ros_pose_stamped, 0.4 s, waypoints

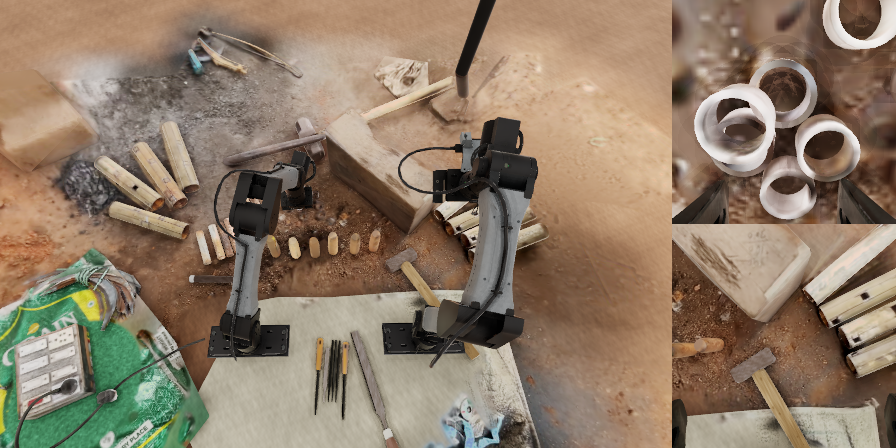R 268 -280 403, 45 -2 -89, -3 -100 0, 98. L 461 123 17, 15 1 -99, 6 -100 -1, 53. Camera -158 -1 1064, 46 0 -89, -2 -100 0
right_pose: {position: {x: 0.2678, y: -0.2795, z: 0.4028}, orientation: {x: 0.973, y: -0.016, z: 0.230, w: 0.005}}
right_gripper: {position: 0.0982}
left_pose: {position: {x: 0.4607, y: 0.1228, z: 0.0173}, orientation: {x: -0.997, y: -0.028, z: -0.076, w: 0.005}}
left_gripper: {position: 0.0533}

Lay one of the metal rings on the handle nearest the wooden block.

right_pose: {position: {x: 0.2679, y: -0.2794, z: 0.4031}, orientation: {x: 0.973, y: -0.017, z: 0.231, w: 0.005}}
left_pose: {position: {x: 0.4625, y: 0.1223, z: 0.0169}, orientation: {x: -0.997, y: -0.027, z: -0.079, w: 0.005}}
left_gripper: {position: 0.0180}
